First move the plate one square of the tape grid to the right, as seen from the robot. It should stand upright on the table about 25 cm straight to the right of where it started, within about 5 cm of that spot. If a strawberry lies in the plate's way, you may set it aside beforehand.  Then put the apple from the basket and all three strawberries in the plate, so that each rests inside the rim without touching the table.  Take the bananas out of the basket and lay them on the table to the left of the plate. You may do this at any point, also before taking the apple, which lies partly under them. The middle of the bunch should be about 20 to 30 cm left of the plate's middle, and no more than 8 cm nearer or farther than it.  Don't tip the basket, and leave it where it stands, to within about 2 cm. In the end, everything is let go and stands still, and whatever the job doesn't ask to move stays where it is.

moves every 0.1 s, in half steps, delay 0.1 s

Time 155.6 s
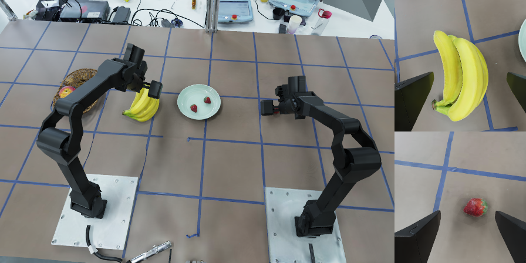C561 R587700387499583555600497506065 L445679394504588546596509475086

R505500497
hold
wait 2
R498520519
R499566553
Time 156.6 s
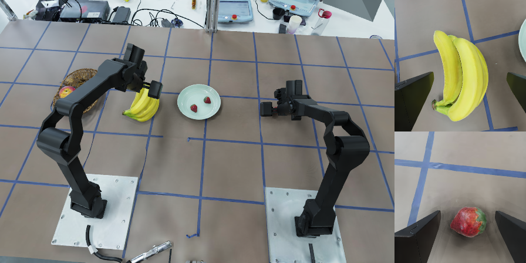C561 R590712394500583555600498504065 L445679394504588546596509475086

hold
hold
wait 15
R500502500500500500460
R498500500500500500460
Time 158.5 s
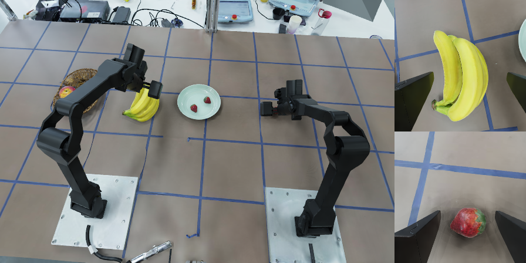C561 R590712394500583555600498504057 L445679394504588546596509475086

R500502500500500500469
R500500500500500500488
R500500500500500500490
R500502500500500500490
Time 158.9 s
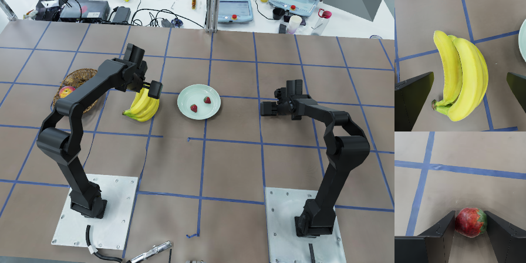C561 R590712394499583555600498504029 L445679394504588546596509475086

R500500500500500500490
R500500500
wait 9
R487496505500496500490
R449478521502488500490
R397454537504478499490
R351434541504470501490
R324424530504464501490
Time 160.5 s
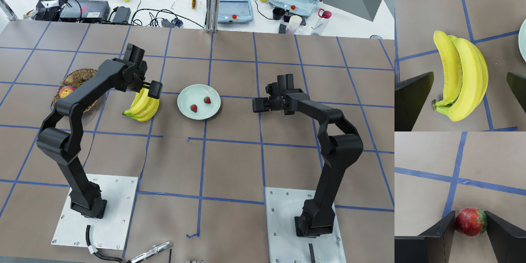C561 R576707399494583556599498514029 L445679394504588546596509475086

R319420513504462501490
R329424496504466501490
R362438485504472501490
R413460486502482502490
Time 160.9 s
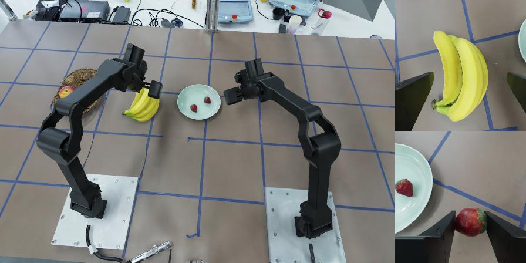C561 R542692400479581555593498538029 L445679394504588546596509475086

R466484493500492500490
R496496499
hold
hold
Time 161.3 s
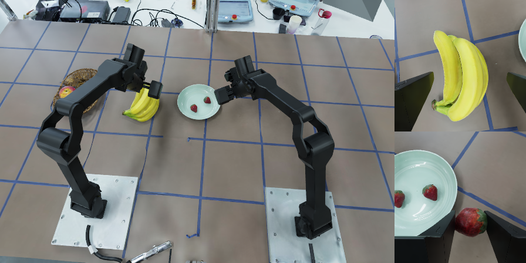C561 R535689399476581554590498543029 L445679394504588546596509475086

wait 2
R465524497502494500490
R389580479504480501490
R334632452502470502490
R357620445500474502490
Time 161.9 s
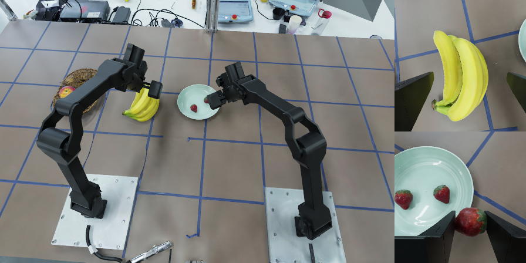C561 R522699397472580553586497550029 L445679394504588546596509475086

R434556469500488502490
R491510498
R505496503
hold
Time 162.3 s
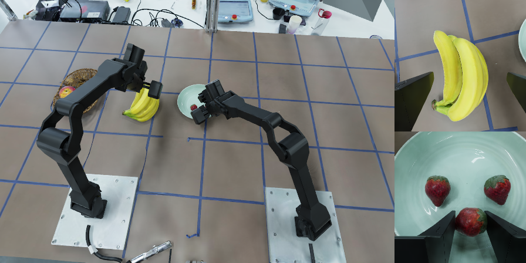C561 R509711391466579551582498557029 L445679394504588546596509475086

hold
hold
hold
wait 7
R500500500500500498535
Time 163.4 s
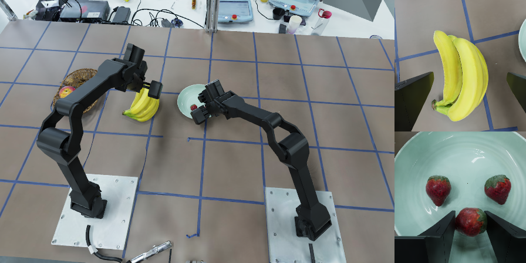C561 R509711391466579551582498558029 L445679394504588546596509475086

R500500500500500500535
R502488498500500500526
R505478495
R503468493
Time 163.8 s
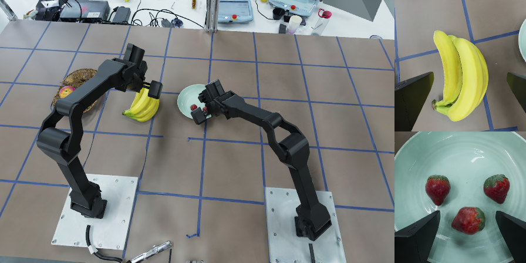C561 R509709390467580550582498557065 L445679394504588546596509475086

R503468493
R505472493
R507474492
R505470495
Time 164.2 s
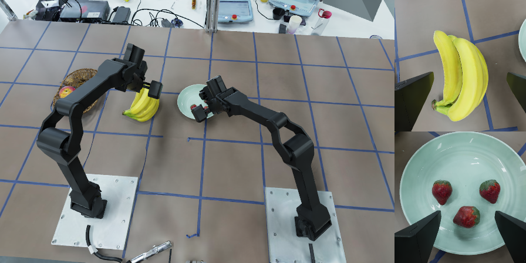C561 R510703389467580551582498557064 L445679394504588546596509475086

R505470495
R503482495
R502492500
hold
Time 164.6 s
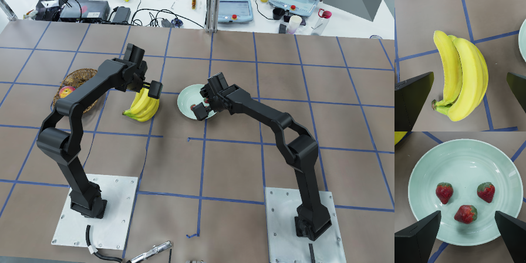C561 R511699388467580551582498557064 L445679394504588546596509475086

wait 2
R515494503500502500500
R556482512502510502500
R611468519502520502500
R656460519504530501500
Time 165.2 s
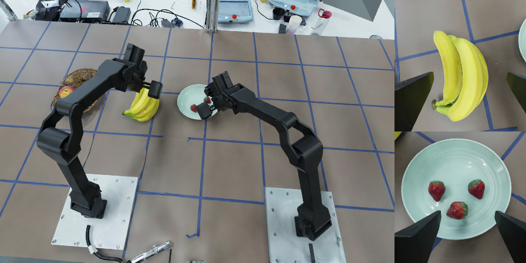C561 R518697390469579552584498553064 L445679394504588546596509475086

R677454506505534503500
R678460492505534503500
R663468479504532501500
R627480474504526501500
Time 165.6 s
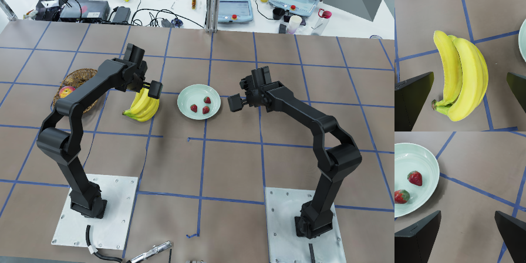C561 R556687390482577562595498530064 L445679394504588546596509475086

R577488479502516500500
R532498489500506500500
R506498499
hold
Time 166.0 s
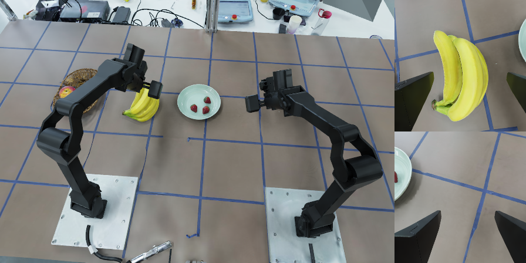C561 R565686387487576564597498523064 L445679394504588546596509475086

hold
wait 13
L487504505500496500500
L453508520500488500500
L406516539499478496500
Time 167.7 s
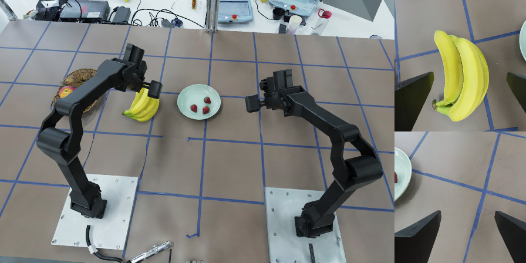C561 R565685388487576564597498523064 L442679395503588547597509478086

L357524550499466494500
L320530549499458494500
L296532539501454494500
L280536522501454494500
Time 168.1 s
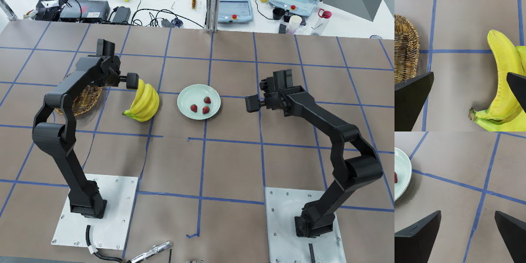C561 R565685388487576564597498523064 L414684404495589546600505501086

L277536502500454492500
L291532482501456494500
L321528469503462495500
L365522470501472496500
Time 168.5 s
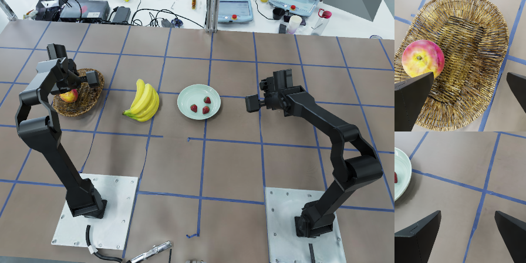C561 R565685388487576564597498523064 L367692402483589542593500536086

L418514479502484498500
L468506493
L498504498
hold
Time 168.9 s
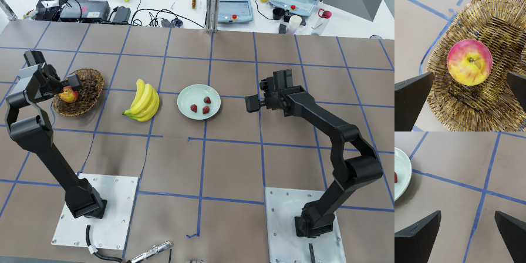C561 R565685388487576564597498523064 L356694399481589542591499542086

hold
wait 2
L493522516
L481570543
L480586547
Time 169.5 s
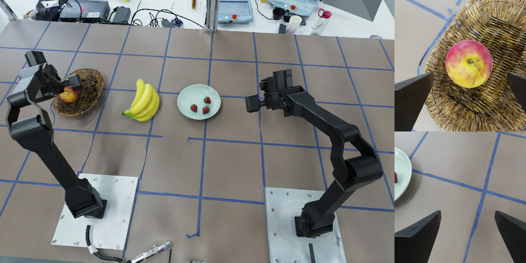C561 R565685388486576564597498523064 L355699403482589542591499542086

L491554524
L497514507
hold
hold
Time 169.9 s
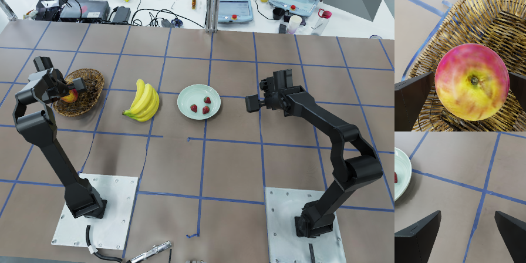C561 R565685388486576564597498523064 L354706406482589542591499542086

hold
hold
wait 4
L498500498500500500466
L500502500500500500466
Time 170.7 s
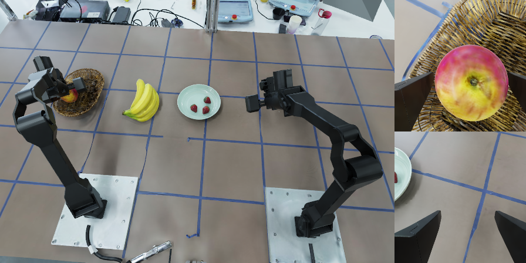C561 R565685388486576564597498523064 L354706406482589542591499542079

L500500500500498500480
L500502500498500500489
L500500500500500500489
L500500500500500500490
